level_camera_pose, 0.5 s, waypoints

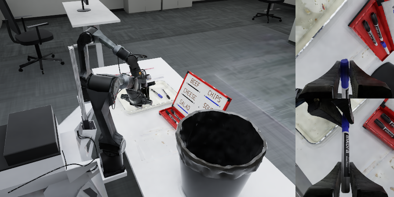R -49 708 999, 17 88 45, 94 0 -35, 13. L -14 726 1095, 34 86 -37, 87 -44 -23, 15. Camera 840, 0 55 83, 100 1 0
R488677500517588545594500465013 L496682524534586463587456477015

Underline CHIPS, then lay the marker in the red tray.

R490675504518584551594500466000 L494681519530586459587457475000
